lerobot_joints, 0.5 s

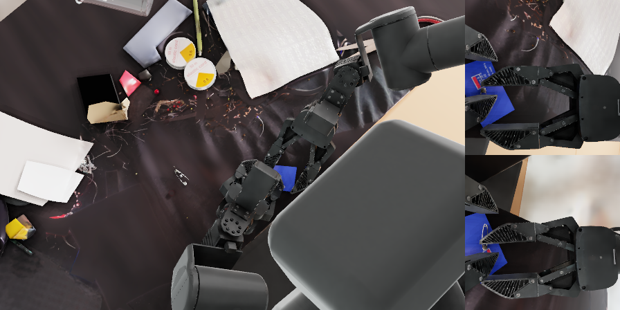R joints -30 -59 81 -100 -16 -14 43, 189 -61 19, -29 77 -57, 94 35 -2, 53. L joints 17 27 -44 -130 -24 50 -33, 216 -45 16, 26 -62 -74, -94 -35 -3, 46. Camera 138 91 1028, 14 -11 -98, -60 -80 0
{"right_j1.pos": -30.4, "right_j2.pos": -59.4, "right_j3.pos": 81.3, "right_j4.pos": -100.1, "right_j5.pos": -16.1, "right_j6.pos": -14.3, "right_j7.pos": 42.5, "right_grip.pos": 49, "left_j1.pos": 17.4, "left_j2.pos": 26.8, "left_j3.pos": -44.1, "left_j4.pos": -130.2, "left_j5.pos": -23.8, "left_j6.pos": 49.8, "left_j7.pos": -32.6, "left_grip.pos": 43}

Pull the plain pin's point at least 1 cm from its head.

{"right_j1.pos": -30.4, "right_j2.pos": -58.6, "right_j3.pos": 81.1, "right_j4.pos": -98.7, "right_j5.pos": -16.1, "right_j6.pos": -15.8, "right_j7.pos": 42.4, "right_grip.pos": 43, "left_j1.pos": 17.5, "left_j2.pos": 26.9, "left_j3.pos": -44.0, "left_j4.pos": -129.6, "left_j5.pos": -23.9, "left_j6.pos": 50.2, "left_j7.pos": -32.5, "left_grip.pos": 42}
